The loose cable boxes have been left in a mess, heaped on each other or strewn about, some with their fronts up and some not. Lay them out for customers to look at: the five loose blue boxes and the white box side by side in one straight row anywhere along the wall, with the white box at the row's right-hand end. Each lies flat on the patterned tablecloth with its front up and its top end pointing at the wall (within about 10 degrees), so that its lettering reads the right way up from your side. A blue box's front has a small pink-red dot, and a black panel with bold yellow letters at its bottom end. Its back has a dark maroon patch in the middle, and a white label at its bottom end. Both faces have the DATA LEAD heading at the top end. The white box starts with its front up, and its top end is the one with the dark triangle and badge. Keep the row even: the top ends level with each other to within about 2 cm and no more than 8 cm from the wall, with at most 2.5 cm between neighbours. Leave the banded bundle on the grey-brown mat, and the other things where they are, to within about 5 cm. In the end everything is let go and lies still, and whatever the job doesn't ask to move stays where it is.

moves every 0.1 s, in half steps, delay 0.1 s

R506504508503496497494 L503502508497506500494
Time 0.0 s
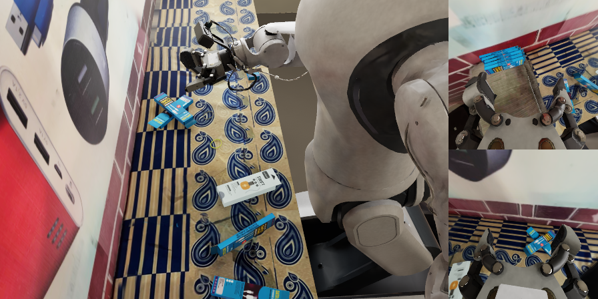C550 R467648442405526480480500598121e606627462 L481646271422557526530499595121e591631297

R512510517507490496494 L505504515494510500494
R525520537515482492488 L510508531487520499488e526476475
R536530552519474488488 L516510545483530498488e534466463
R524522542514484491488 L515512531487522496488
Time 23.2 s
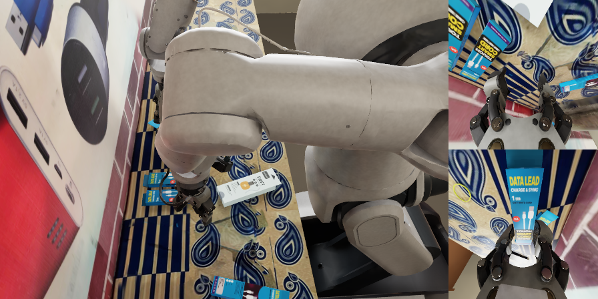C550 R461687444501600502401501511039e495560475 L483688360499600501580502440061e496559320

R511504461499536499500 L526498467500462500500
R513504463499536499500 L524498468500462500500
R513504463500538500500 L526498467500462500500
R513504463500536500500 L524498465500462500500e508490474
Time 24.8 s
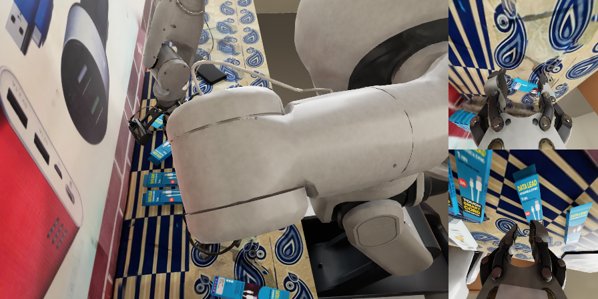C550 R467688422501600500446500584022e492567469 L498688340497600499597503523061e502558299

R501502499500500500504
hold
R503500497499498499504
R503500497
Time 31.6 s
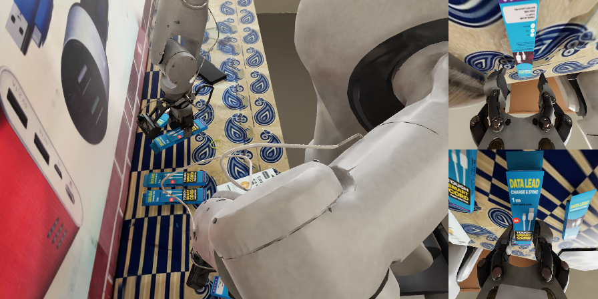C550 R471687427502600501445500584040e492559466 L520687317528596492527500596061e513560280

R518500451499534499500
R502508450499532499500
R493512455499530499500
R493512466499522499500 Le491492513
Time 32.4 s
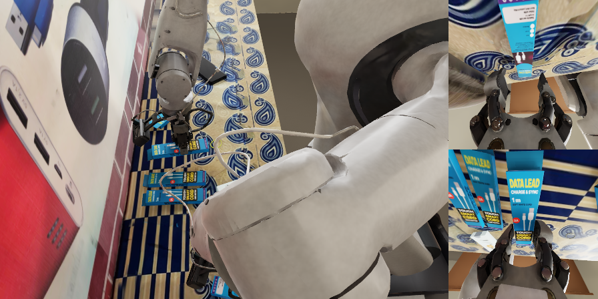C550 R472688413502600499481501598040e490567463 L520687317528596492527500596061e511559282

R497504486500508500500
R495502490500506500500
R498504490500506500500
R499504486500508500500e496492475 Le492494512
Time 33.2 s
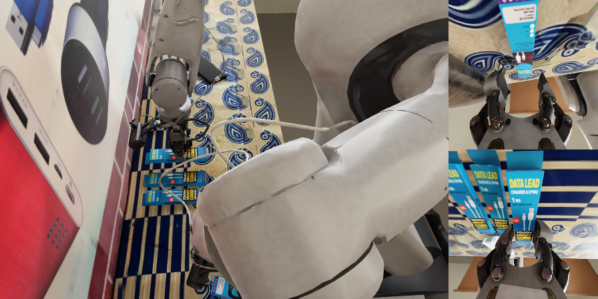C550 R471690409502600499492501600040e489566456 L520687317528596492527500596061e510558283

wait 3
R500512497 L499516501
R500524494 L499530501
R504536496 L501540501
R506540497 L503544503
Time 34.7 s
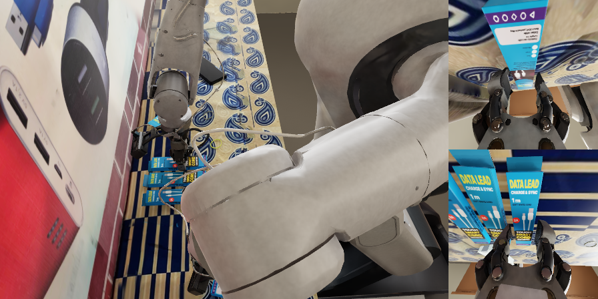C550 R471698408502600499491502600049e488570451 L519696317528596493527499596046e506564288

L501500499499500499488
L501500499499500499488
L501500499500500500494
L500500500500500500494
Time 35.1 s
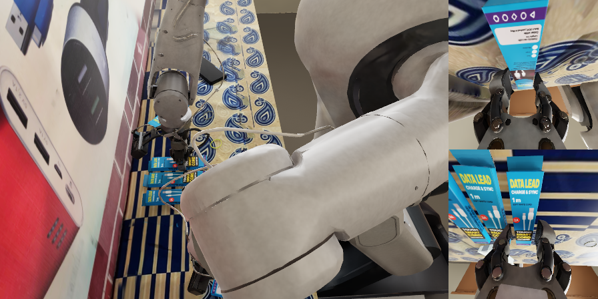C550 R471698408502600499491502600049e488570451 L519696317528596492527500596042e506564288

R500492500 L500500497500500500494
R500484500 L501500499500500500504
R500468500 L500492500
R500456500499504499500 L500486500
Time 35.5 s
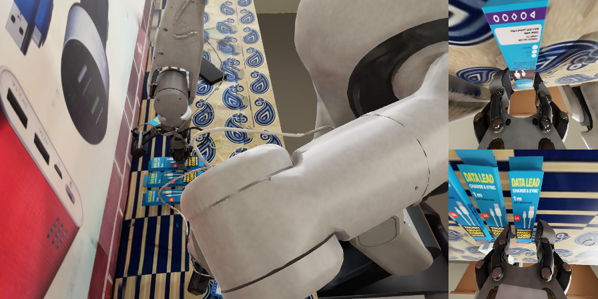C550 R471696408502600499490501600049e488568451 L519696317528596493527499596042e506564288

R504452496493510493514e506460514 L500470500e500466506
R508454494487514488514e508464524 L501458499e504456504
R510458495482518484509 L492456512506508508500
R514460494478524480500 L490462526512512514500
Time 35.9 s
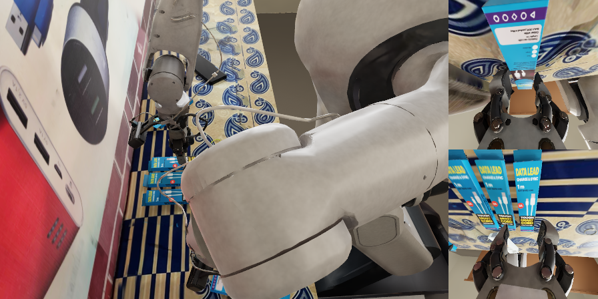C550 R473687407509599492497508600061e490562455 L519690318527596493528499596042e507558288

R517460491477526478500 L487468537518516519500
R514460491477524478500 L483472544522520523500
R515460490475524477500 L483472547522522523500
R514462491475526477500 L483472547522522523500
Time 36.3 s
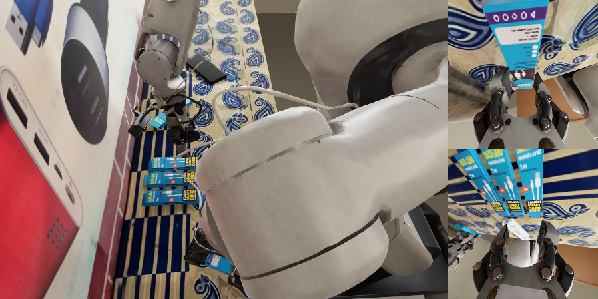C550 R477679404522594474516523596062e492560465 L515684325512599503541492591042e511552285

R514462491477526478500 L483472547522520523500
R514460491477526478500 L485472546522520523500
R515460490477524478500 L486472547523520522500
R515460490475524477500 L485472549522520523500e522498477
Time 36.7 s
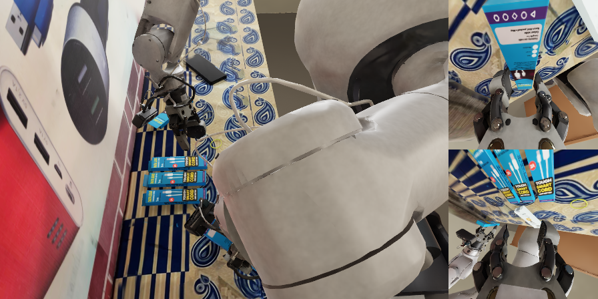C550 R480670402530584454537534587062e495562475 L511679335497598519557486581042e514548283

R517460491475524477500 L483472547522520523500e519502477
R518464492475526477500 L482472549522520523500
R519462491475526477500 L482472546522522523500
R519462491476524475500 L485472546522522523500
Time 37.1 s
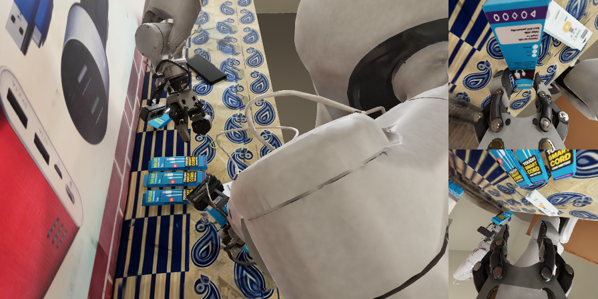C550 R484662399533569435557540572062e499564483 L507673345484592536571485569042e517548279

R518462489476524475500 L485474546522520523500
R517464491475524477500 L485474549522520523500
R518462492475524477500 L486476547523520522500
R518462492476526475500e524506530 L485476546523520522500e504520487
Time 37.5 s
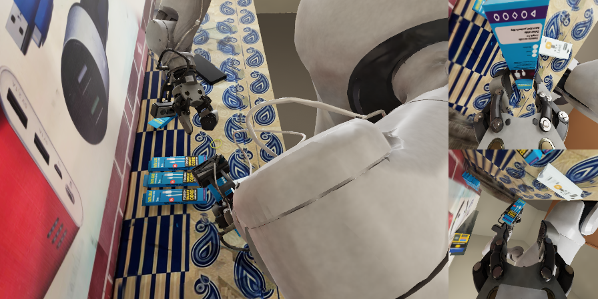C550 R487653397531551420574540554062e504567491 L504668355476581554583489554042e517549279

R519462491476526475500e522504526 L482476543522520523500e502524489
R521464495478522477500 L482474546522520523500
R520462494478524477500 L482474546522520523500
R518464492476524475500 L483476547522520523500
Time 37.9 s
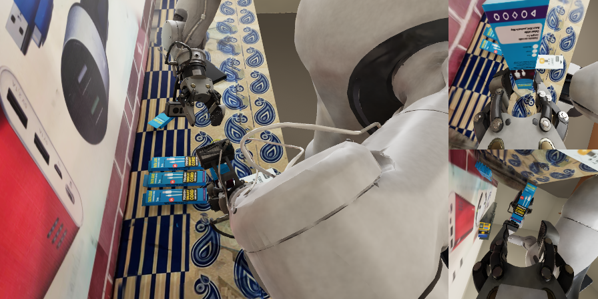C550 R490645395523531408588534534062e508569497 L500662364473566570592496540042e516553278

R520466494476524475500 L483476547522522523500
R520466494478524477500 L482476549522522523500
R515474495484516482500e510500510 L482476546522520523500
R510486498490510490500e497492497 L486478542519518521500
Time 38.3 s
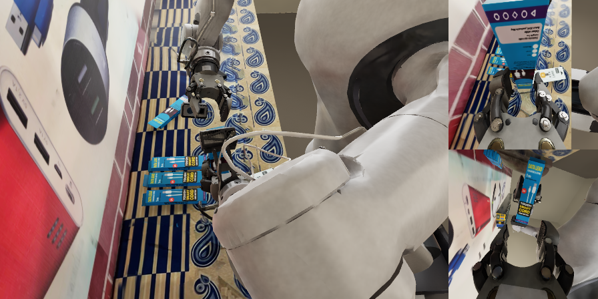C550 R493637393511513402596523514062e514572502 L496657374475549583597507525042e513557280

R506494500496504496500 L490486529512512514500
R504496498 L491488524510510512500
L492490523510510512500
L492492520509508511500
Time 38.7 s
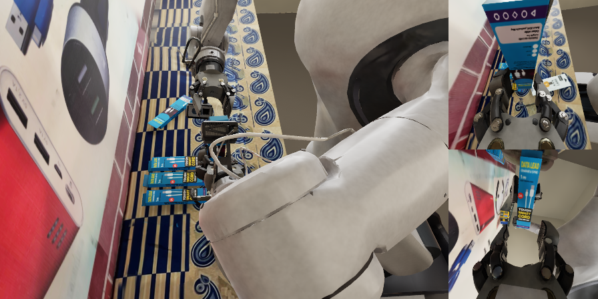C550 R494636393509510401597521511062e513571501 L494654380478538590597516517042e511560282

Re490488490 L492492517506506508500
Re487486488 L495492514506506505500e487500520
L496494510506504505500e485498522
L496498507503504506500
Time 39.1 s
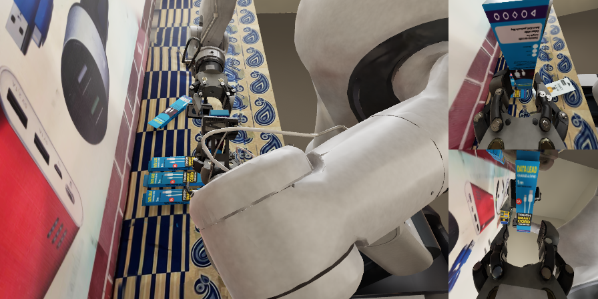C550 R494636393509510401597520511062e512570500 L493652384481532593597520513042e508561285

L495496509503504506500
L495494512506504505500
L497496509504504504500
Re491492492 L499500504e492496514
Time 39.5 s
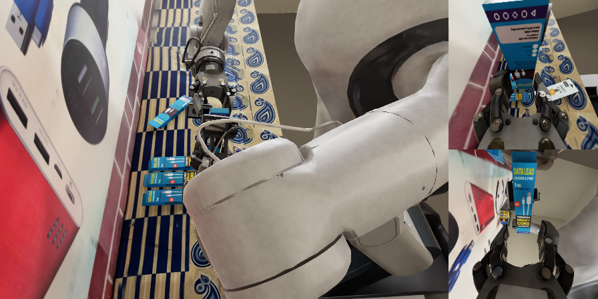C550 R494636393509510401597520511062e512569500 L492651385482529594597523511042e507562287

Re491492492 Le493494513
hold
hold
hold
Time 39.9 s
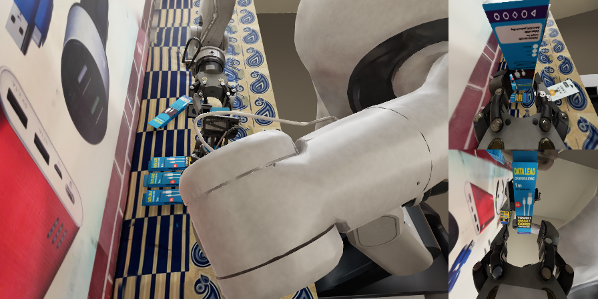C550 R494636393509510401597520511062e511568499 L492651386483529594597523510042e506561289

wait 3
R504500484
R506498470501500501500
R511498459
R510498457
R509500467 Le492492514
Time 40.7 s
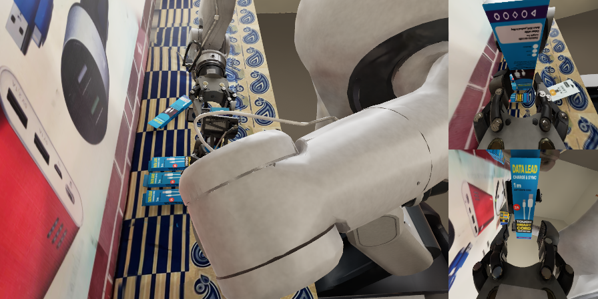C550 R494635387508510401597521510062e508568497 L492651386483529594597524511042e506561289

R506500479 Le491490519
R504502490500500500494
R503502497500500500494e493494490
R501502499500500500488e494492492
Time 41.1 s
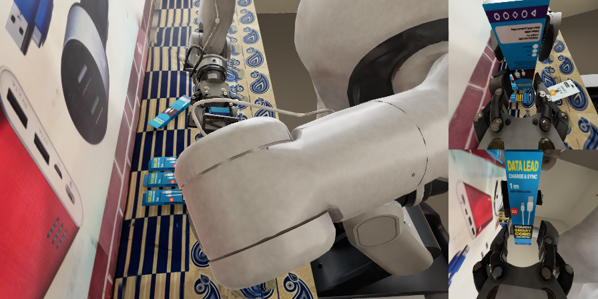C550 R495635383508510401597521510059e506569494 L492651386483529594597524511042e505560291

R501502499501500501488
R500500500501500501488
R501500501500500500488
R501500501500500500488
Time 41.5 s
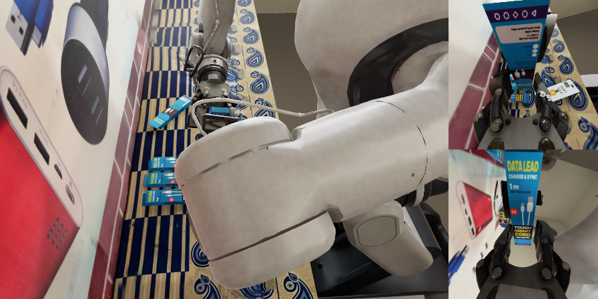C550 R495635383508511401597522510044e506568493 L492651386483529594597524511042e505560291

R501502501500500500488
R501502501500500500494
R501502501500500500494
R501502501501500499494 L500500500500500500517
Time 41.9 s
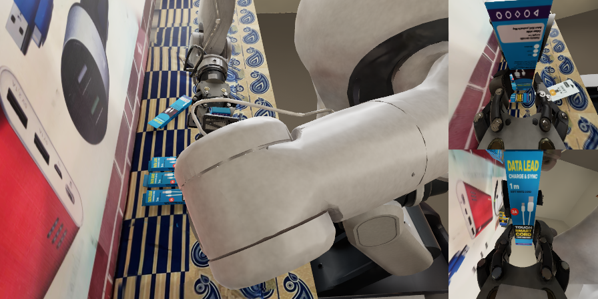C550 R495635383508510401597522510041e506568493 L492651386483529594597524511042e505560291

R501502501501500499504 L500500500500500500517
L500500500500500500512
hold
hold
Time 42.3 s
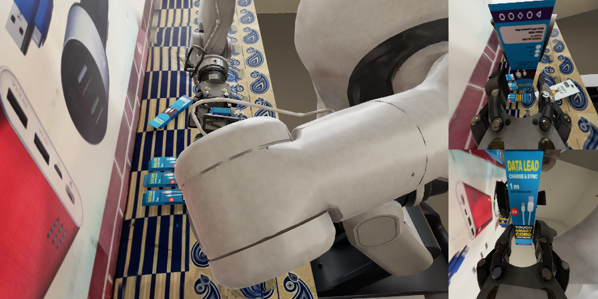C550 R496636383508511401597521510041e506568494 L492651386483529594597524511057e505560291

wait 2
R499500504 L501500493
R499500507 L501500484
R498500514 L503502467
R497500521500498503500 L507502454
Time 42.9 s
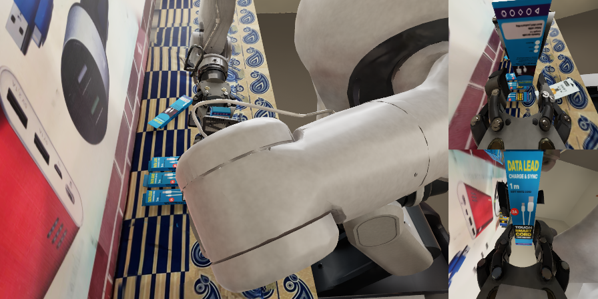C550 R495636384508511401597521510041e506568494 L492651384483528594597524510057e506560290

R494510516504494507500 L506502438
R489518506512492511500 L509500429
R493514499510492510500e484482479 L506502443
R494516495510490512500e479482472 L505502442
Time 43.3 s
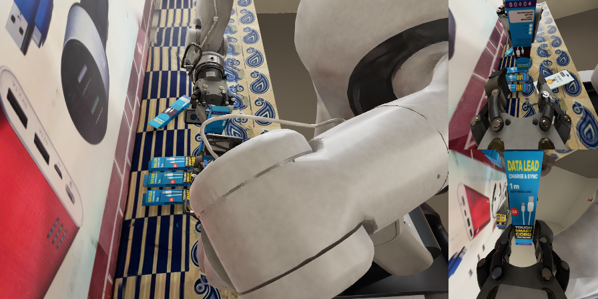C550 R494638387511516402596525515041e506566494 L494651372483528594597524510057e510557285

R493522490513486515500 L507500433
R490526488515484516500 L506502423
R495514490510490510500 L503502453
R495514490510492510500 L503502453e525498474
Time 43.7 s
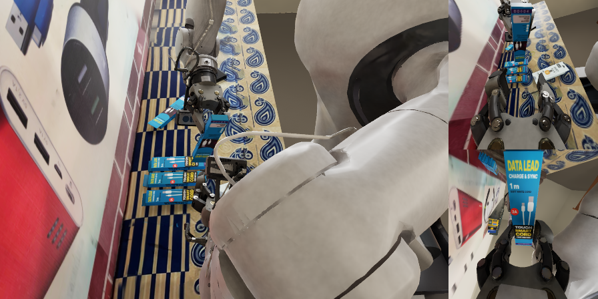C550 R493642385517525405592531525041e502563488 L495651360483528594597524510057e514555279

R494518489512488514500 L508500439
R491522486515484516500 L506502423
R495512490509490511500 L504502455
R495514490509490511500 L504502455
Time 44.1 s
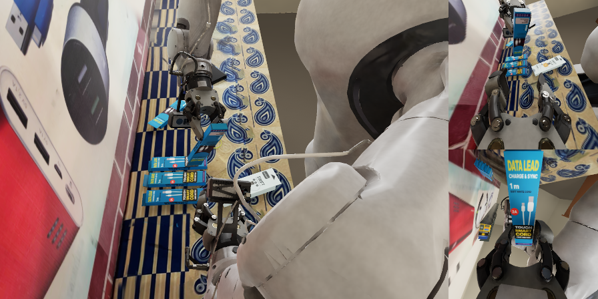C550 R492646384522535409587536534041e499561483 L496651348483528594597524510057e519555275

R493522490515488514500 L508498439
R491522486515486516500 L506502426e536500470
R489526482518482519500 L505502442e533502473
R487532482522478523500 L503500456
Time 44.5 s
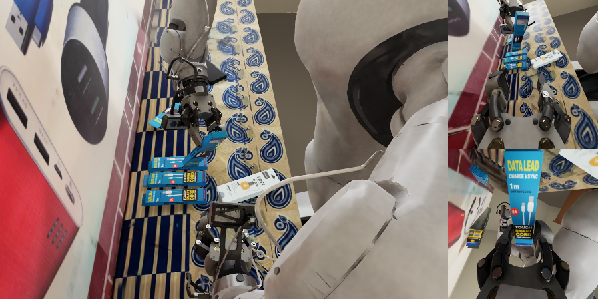C550 R491651382525546415580540545041e497559478 L497651337483529594597524510057e523554271

R487534479524478525500 L502500477
R487534479524478525500e484490450 L501502490
R489534479522478523500e485492448
R488532478521478522500
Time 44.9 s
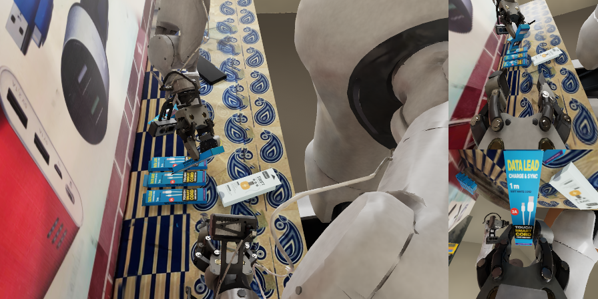C550 R488658379527564428565543563041e494556467 L497651333483529594596524511057e525554269

R491536481523476522500
R488534478524478525500
R488534478524478525500
R489534479522476523500
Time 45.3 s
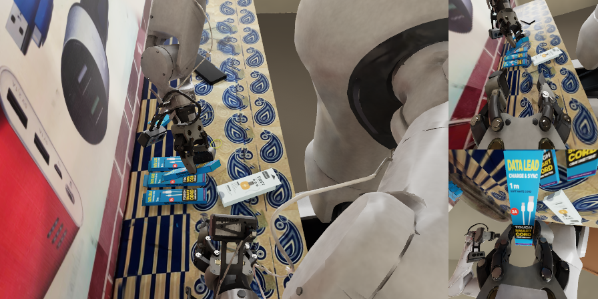C550 R486666376525579444548540578041e491554455 L497651333483529594597524511057e525554269

R488534478522476523500
R488534478522478523500
R491536478522478523500e502510436 Le510502493
R492538479523478522500e502516436 Le510502493
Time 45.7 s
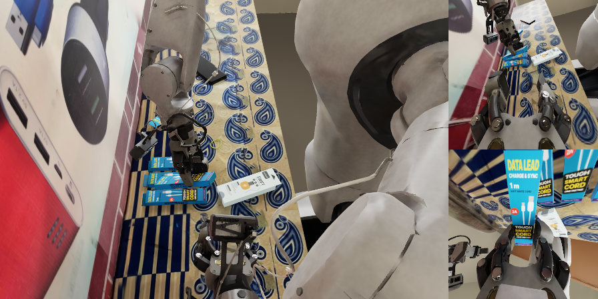C550 R482673373518591462529532590041e491553441 L498651333483529594597524510057e526554269

R492536476523478522500
R492536476522476523500
R493536475521476522500
R494534480521480519500e505532453
